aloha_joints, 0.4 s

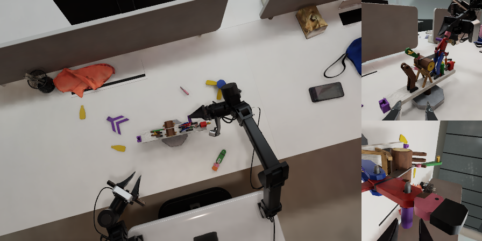R joints 8 121 110 -46 -65 -152, 462 -73 217, 7 92 -37, -6 38 92, 22. L joints 8 53 16 36 54 2, 287 204 210, 70 -71 -3, -71 -70 1, 24. Camera 277 27 1353, 16 -4 -99, -26 -97 0
[0.144, 0.931, 0.273, 0.637, 0.942, 0.041, 0.28, 0.141, 2.116, 1.919, -0.812, -1.126, -2.656, 0.25]

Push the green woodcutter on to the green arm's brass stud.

[0.144, 0.931, 0.273, 0.637, 0.942, 0.041, 0.28, 0.110, 2.119, 1.948, -0.894, -1.149, -2.724, 0.26]
